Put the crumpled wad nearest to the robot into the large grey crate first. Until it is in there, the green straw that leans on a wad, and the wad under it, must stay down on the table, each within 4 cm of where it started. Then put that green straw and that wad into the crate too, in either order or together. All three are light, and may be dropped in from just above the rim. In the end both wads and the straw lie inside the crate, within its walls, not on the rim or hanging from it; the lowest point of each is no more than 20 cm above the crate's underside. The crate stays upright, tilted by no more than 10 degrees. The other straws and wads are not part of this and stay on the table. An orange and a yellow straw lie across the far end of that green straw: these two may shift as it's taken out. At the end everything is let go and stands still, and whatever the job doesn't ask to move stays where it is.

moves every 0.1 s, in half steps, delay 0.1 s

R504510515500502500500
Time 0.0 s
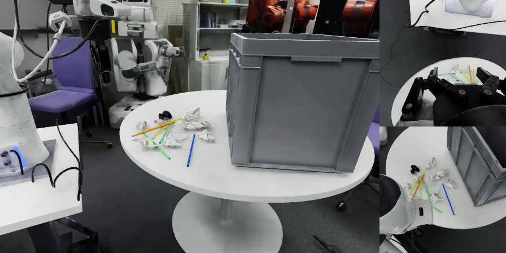C524 R436540413494599512451486586087e323449392

R510522528498504501500
R518540551498508499500
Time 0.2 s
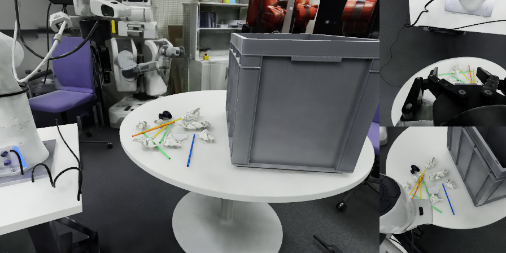C524 R437541416494599512452487587087e325448393

R523546560496512499500
R525558576496518499500
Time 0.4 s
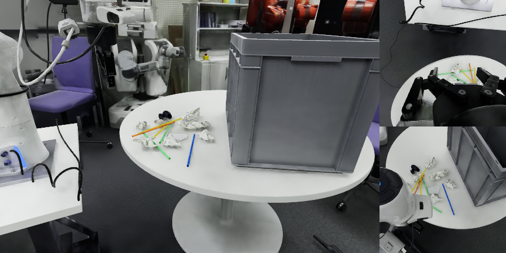C524 R439546422495599511456488589087e330446394

R528566586493522498500
R531582591491526498500
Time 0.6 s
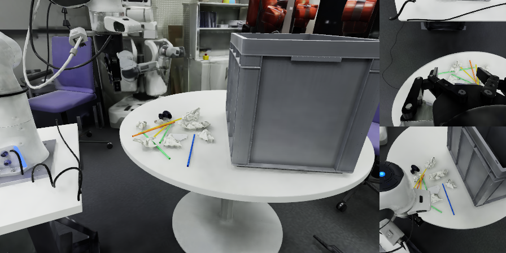C524 R441553430496600509463490592087e337443397

R531590589491530498500
R531600581491530498500
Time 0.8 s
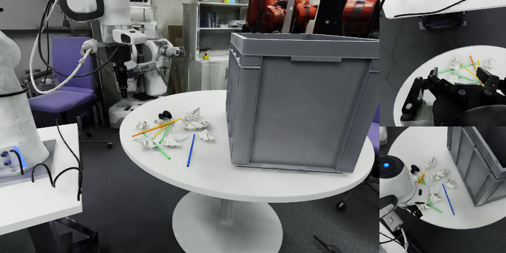C524 R444562439498600506473494596087e347439402

R529604575491528496500
R522602558493522498500
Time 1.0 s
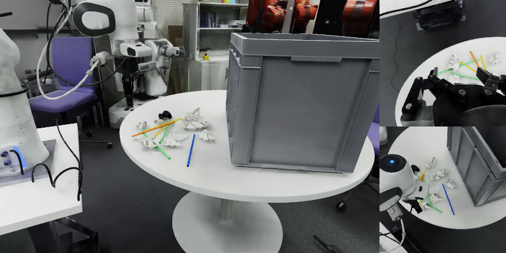C524 R446570445499600503481496598087e357438407

R517598545495518497500
R511582524498512499500
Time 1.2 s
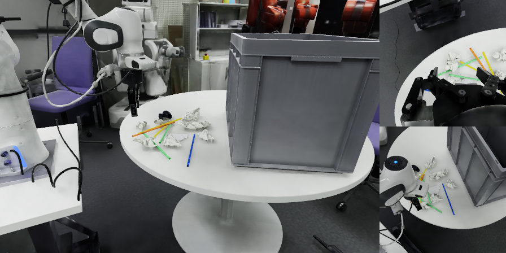C524 R448581451499600501488499599087e369438414

R507572517
R506550507
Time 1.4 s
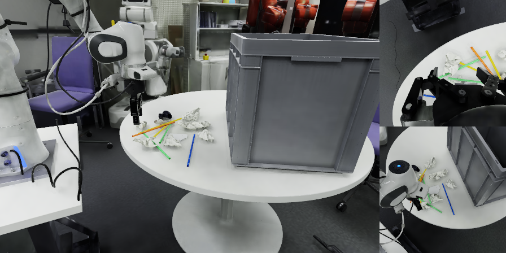C524 R449591453500600500492500600087e379439419

R505538503
R502518501
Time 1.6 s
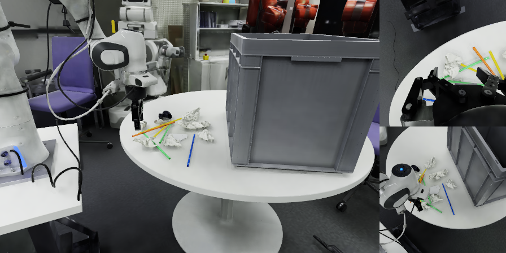C524 R449594454500600500492500600087e383440421

R502506501
R502498499
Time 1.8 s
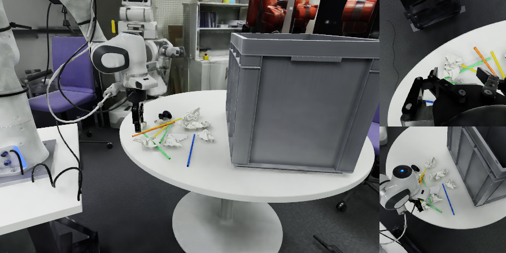C524 R449596454500600500492500600087e385441422

R500500500
hold
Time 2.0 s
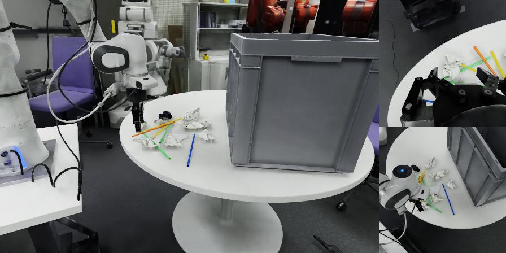C524 R449596454500600500492500600087e385441422

hold
R500518500498502501500
R502536499498504501500
R504556501
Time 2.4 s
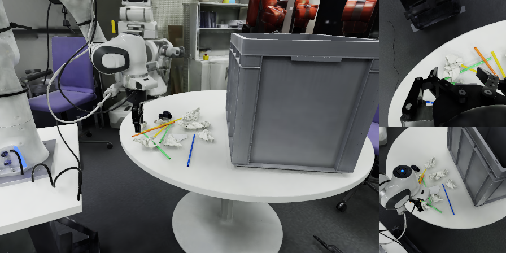C524 R449599454500600500493500600087e388442423

R504562501
R502554501
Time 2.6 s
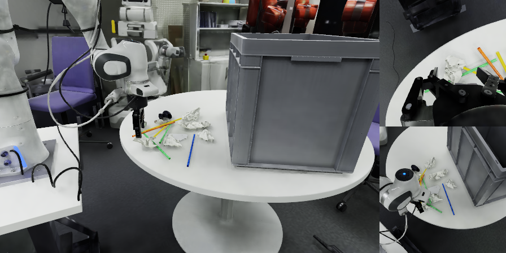C524 R449603454499600500493500600087e392444425

R502544501
R504528501
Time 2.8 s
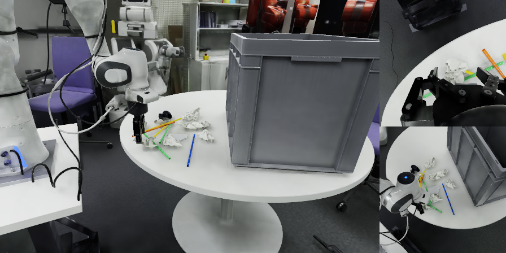C524 R449610454500600500493500600087e398448428

R504518499
R502508499
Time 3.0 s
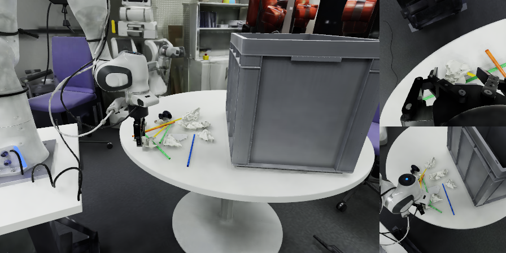C524 R449612454500600500493500600087e400449429

hold
hold
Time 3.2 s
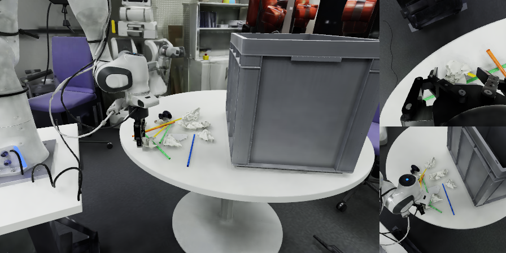C524 R449612454500600500493500600087e401449429

hold
R502500499500502500460
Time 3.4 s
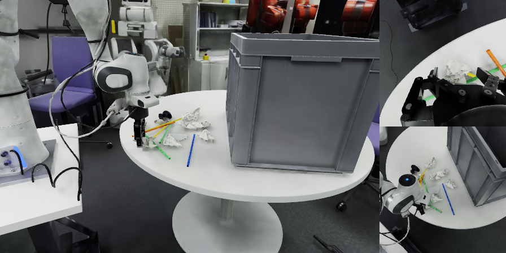C524 R449612454500600500493500600087e401449429

R500500500500502500460
R501500502500500500460
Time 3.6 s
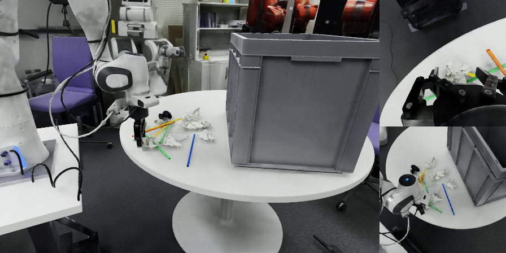C524 R449612454500600500494500600074e401449429

R501500502500500500460
R500500500500500500460
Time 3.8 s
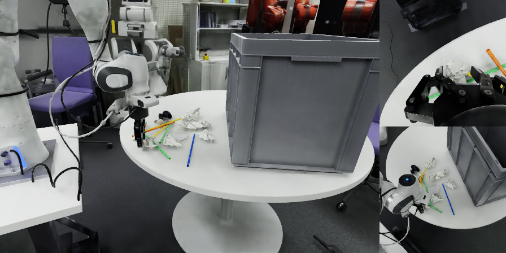C524 R449612454500600500494500600056e401449429

R502500499500500500460
R502500499500500500460
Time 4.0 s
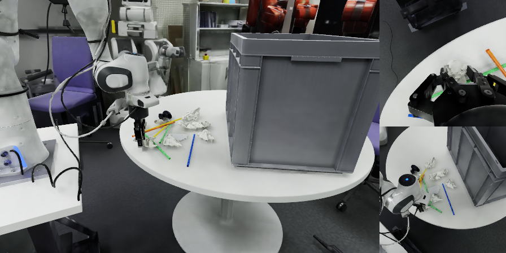C524 R449612454500600500494500600040e401449429

R500500500500500500460
R499502498500500500461
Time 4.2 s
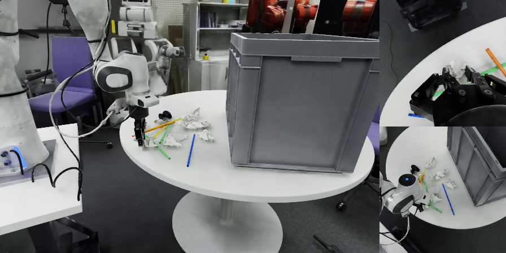C524 R450612454500600500494500600039e401449429

R498502499500500500461
R498486499
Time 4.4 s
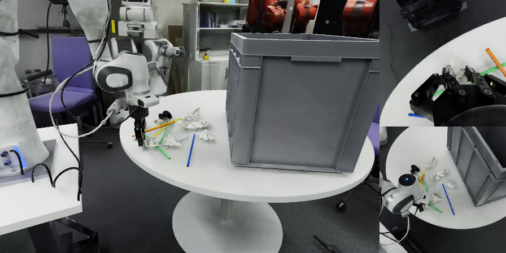C524 R450612454500600500494500600039e400449429

R498468499
R498440499501500502463
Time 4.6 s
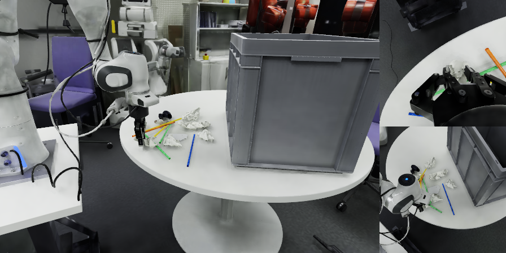C524 R450609454500600500494500600035e398447428

R500420500501500502465
R507400502500500500465
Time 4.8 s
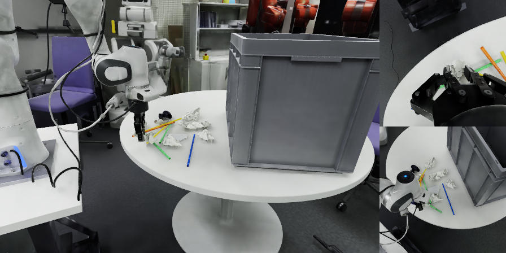C524 R450601454500600500494500600035e391444424

R513388503499500498465
R526378505500500494490
